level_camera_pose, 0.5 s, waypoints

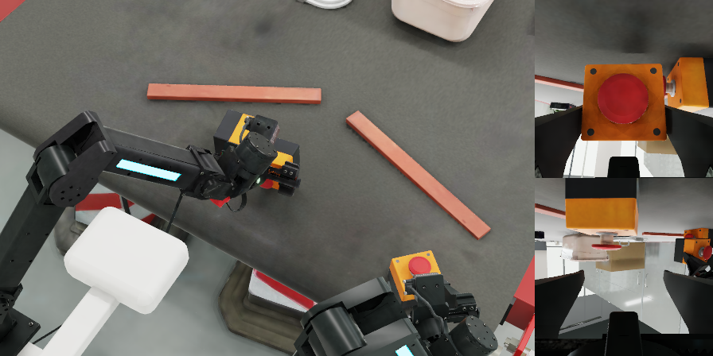R 248 1247 673, -9 30 95, -99 3 -10, 83. L 8 1265 944, 39 62 68, -89 8 44, 77. Camera 1350, 0 81 58, 100 0 0
R562812418491530595401503490083 L502816486539562568411508544077

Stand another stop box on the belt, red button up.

R562812418491530595401503490084 L501818483532581550405524521058
